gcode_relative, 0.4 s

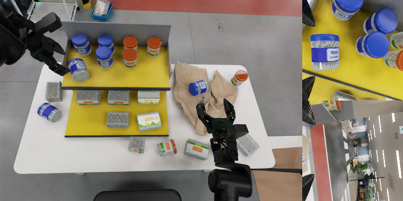R 503 -311 210, 100 0 0, 0 -99 -15, 95. L 628 291 228, 16 -39 -91, -92 -39 1, 94. Camera 149 -2 866, 44 -6 -89, -2 -100 6

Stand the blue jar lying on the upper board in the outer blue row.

T2 G91 G1 X4.2 Y-12.8 Z-28.7 A-1.6 B-0.8 C2.2 S94.2
